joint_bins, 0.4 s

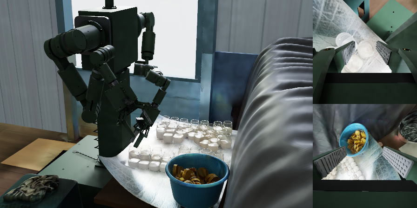R joints 111 -106 76 141 -23 -128 -145, 346 -419 323, 56 2 -83, -51 -78 -36, 85. L joints -98 -123 152 -63 -23 86 71, 169 -118 100, -38 -35 -86, -67 74 0, 55. Camera 860 -1675 931, -32 88 -34, 94 34 0

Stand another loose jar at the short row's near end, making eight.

128 128 128 128 128 128 128 255 128 128 130 118 128 138 123 192
